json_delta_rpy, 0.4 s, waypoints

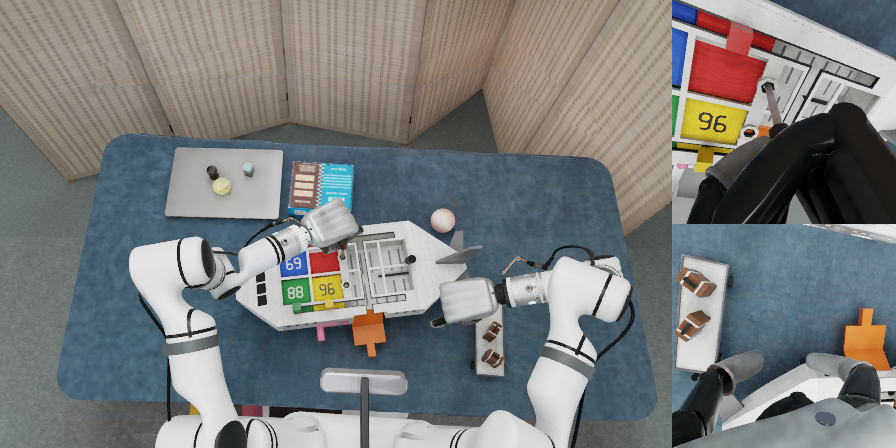R 261 -199 199, -18 6 -98, -15 98 9, 35, tips 2 96 125, -7 127 147, -14 80 85, -30 80 74, -46 82 67. L 422 38 227, -12 -31 -94, 52 -83 20, 18, tips 7 98 119, 27 115 142, 22 86 74, 40 82 70, 57 84 61. Camera -16 50 1337, 40 0 -92, 3 -100 1

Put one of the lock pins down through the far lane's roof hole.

{"right": {"position": {"x": -0.1, "y": 0.1, "z": -0.1}, "rotation": {"roll": 0.0, "pitch": -0.1, "yaw": 0.0}, "grip": 0.41, "thumb": {"thumb_x": 0.0, "thumb_y": 0.3, "thumb_z": -0.5}, "index": {"index_x": 0.0, "index_y": -0.7, "index_z": -0.1}}, "left": {"position": {"x": 0.3, "y": -0.8, "z": -42.9}, "rotation": {"roll": -0.1, "pitch": 0.0, "yaw": 0.0}, "grip": 0.00, "thumb": {"thumb_x": 0.0, "thumb_y": 0.0, "thumb_z": 0.1}, "index": {"index_x": 0.0, "index_y": -0.1, "index_z": -0.1}, "ring": {"ring_x": 0.1, "ring_y": 0.0, "ring_z": 0.1}, "little": {"little_x": 0.1, "little_y": 0.0, "little_z": 0.1}}}
